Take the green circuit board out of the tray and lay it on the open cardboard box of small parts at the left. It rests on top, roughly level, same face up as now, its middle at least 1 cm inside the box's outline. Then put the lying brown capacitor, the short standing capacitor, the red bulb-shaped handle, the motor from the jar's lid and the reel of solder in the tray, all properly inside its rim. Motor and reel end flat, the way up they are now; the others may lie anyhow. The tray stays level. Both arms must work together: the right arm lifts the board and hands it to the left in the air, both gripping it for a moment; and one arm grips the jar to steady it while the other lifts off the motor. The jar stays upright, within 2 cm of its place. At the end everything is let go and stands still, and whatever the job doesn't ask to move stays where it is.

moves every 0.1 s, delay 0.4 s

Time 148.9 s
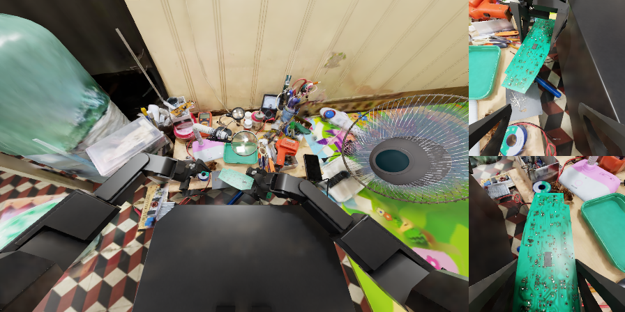C560 R505639294430569522531501595072e597596235 L471629293576565493492499400092e390580242

R480501502501493500490
R491501503501496500490
R497501507
R499499507
R499498506
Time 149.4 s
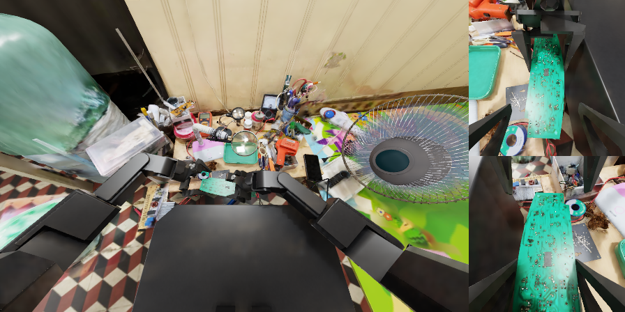C560 R489639289427568504507501600072e589598246 L471629293576565493492499400092e390580242

R498498506
R498498507
R499498505
R499499503
R499501500
hold
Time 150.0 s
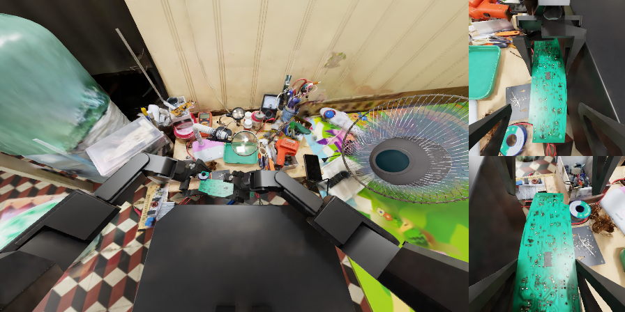C560 R489640290427569504506501600072e588598247 L471629293576565493492499400092e390580242

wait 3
L505506499
L510510498501500499500
L517514495
L525514494499499496500
L524517491498500496500
L519518491
